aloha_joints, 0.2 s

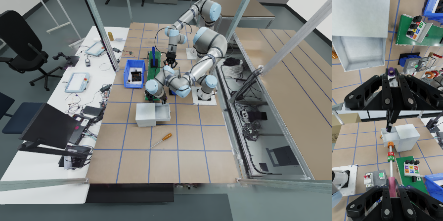R joints 132 -67 85 -133 -72 -36, 397 284 265, 7 49 -87, 99 -14 0, 20. L joints -46 -105 -87 -106 87 39, 432 583 241, -30 -36 -89, 14 -93 33, 24. Camera 461 1142 1032, -4 -49 -87, -100 0 5
[-0.803, -1.832, -1.511, -1.848, 1.518, 0.681, 0.27, 2.307, -1.164, 1.489, -2.313, -1.255, -0.621, 0.23]

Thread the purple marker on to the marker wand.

[-0.801, -1.937, -1.366, -2.103, 1.468, 0.495, 0.00, 2.307, -1.164, 1.489, -2.313, -1.255, -0.621, 0.00]
